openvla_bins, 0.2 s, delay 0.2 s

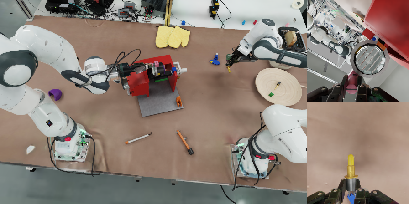R 509 -256 1256, -24 44 86, -96 5 -29, 18. L -20 -202 1020, 97 -20 10, -18 -41 90, 17. Camera 1110, 1 -44 -90

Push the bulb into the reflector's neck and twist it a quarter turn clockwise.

128 128 128 128 128 128 0 128 128 128 205 112 137 0
